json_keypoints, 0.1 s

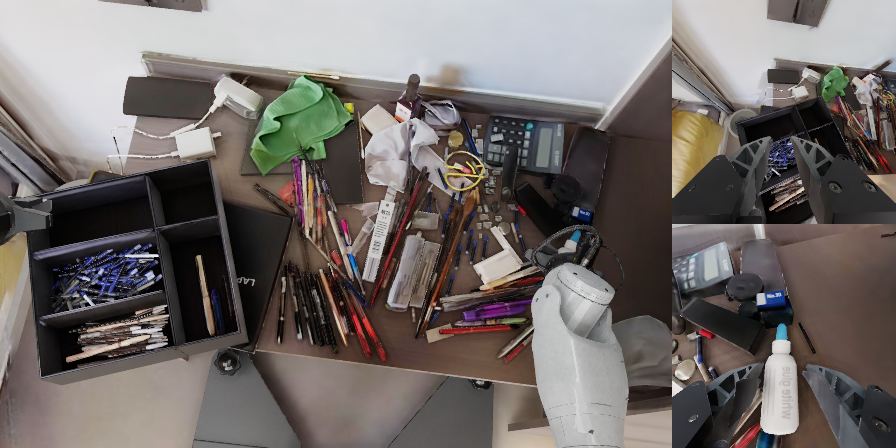R 467 -372 14, 53 -23 -82, -40 -92 0, 53. L 368 422 294, 52 -9 -85, 0 -99 11, 23. Camera 104 -18 1148, 32 4 -95, 13 -99 0
{"right": {"points": [403.7, -344.4, 111.6, 481.8, -339.1, 13.7, 452.7, -405.5, 13.7]}, "left": {"points": [305.3, 432.7, 396.0, 367.6, 400.5, 296.3, 367.6, 443.2, 291.8]}}

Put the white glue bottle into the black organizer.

{"right": {"points": [404.1, -343.8, 111.2, 474.8, -357.7, 13.9, 461.9, -387.2, 14.0]}, "left": {"points": [305.3, 432.9, 396.0, 367.7, 400.5, 296.3, 367.6, 443.5, 291.7]}}
